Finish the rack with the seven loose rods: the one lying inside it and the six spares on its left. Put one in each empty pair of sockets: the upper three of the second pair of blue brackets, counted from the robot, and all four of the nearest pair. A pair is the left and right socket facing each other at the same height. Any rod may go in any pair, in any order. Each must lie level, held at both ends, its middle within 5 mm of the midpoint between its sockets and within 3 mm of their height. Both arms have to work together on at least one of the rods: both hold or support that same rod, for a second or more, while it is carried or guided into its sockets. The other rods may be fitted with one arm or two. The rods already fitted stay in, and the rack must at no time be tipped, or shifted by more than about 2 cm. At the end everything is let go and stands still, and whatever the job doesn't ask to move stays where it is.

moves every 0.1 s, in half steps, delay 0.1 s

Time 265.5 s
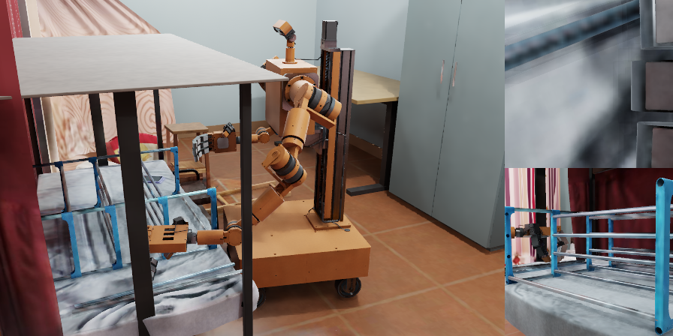C520 R457688863523488403556420523114e579656926 L421729630509597523436524427035e538648638 E500543

L500504500
L500506500
L500506500
L500504500
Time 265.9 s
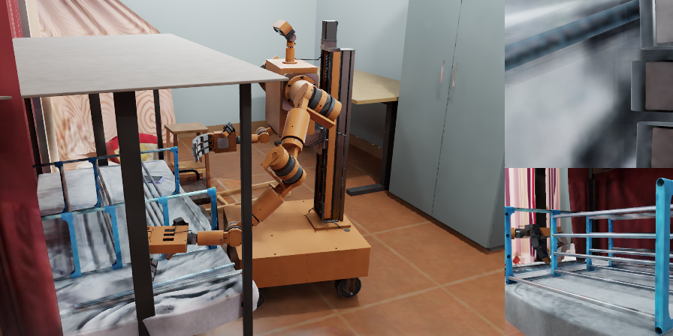C520 R457688863523488403556420523114e579656926 L421730630509597523436524427035e538649639 E500543

L500504500
L500506500
L500506502
L498504502
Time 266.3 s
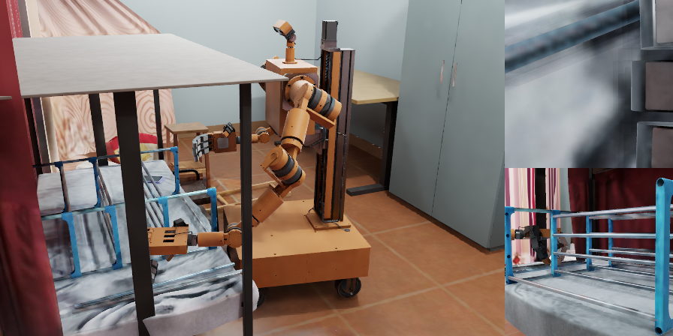C520 R457688863523488403556420523114e579656926 L421731630509597523436524427035e537650640 E500543

L498504500
L500506500
L500506500
L500506500
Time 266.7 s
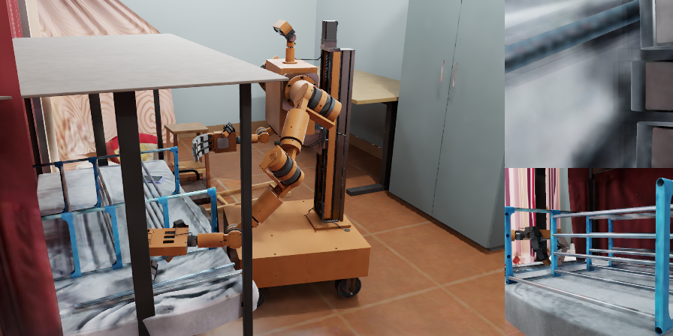C520 R457688863523488403556420523114e579656926 L421732630509597523436524427035e536650641 E500543

L500506500
L500504502
L500504500
L500506500
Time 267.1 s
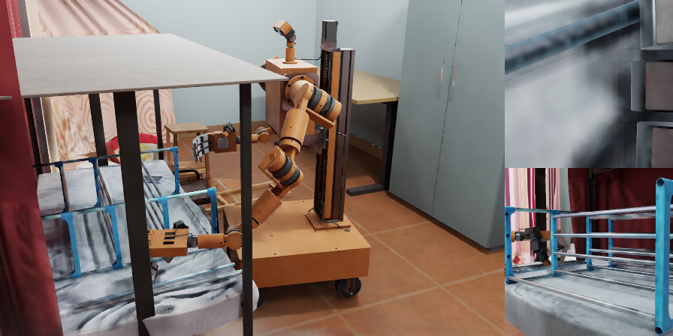C520 R457688863523488403556420523114e579656926 L421733630509597523436524427035e536651642 E500543

L500506500
L500504500
L500504500
L500506502
